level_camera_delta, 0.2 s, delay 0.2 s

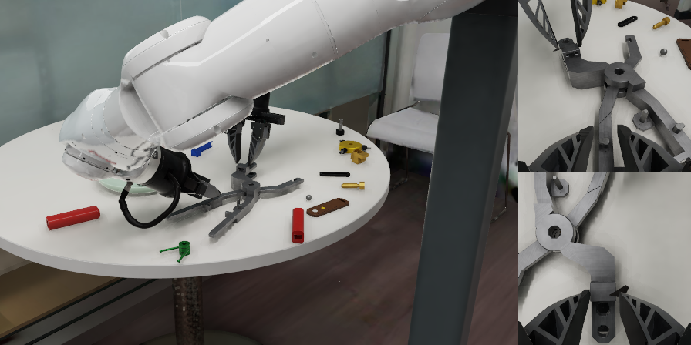R -28 414 1037, -11 97 -23, -90 0 44, 30. L -90 430 917, 60 58 55, 68 -1 -73, 21. Camera 465, 0 39 92, 100 0 0

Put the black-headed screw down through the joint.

R552493570505518495507 L496496497500500500499
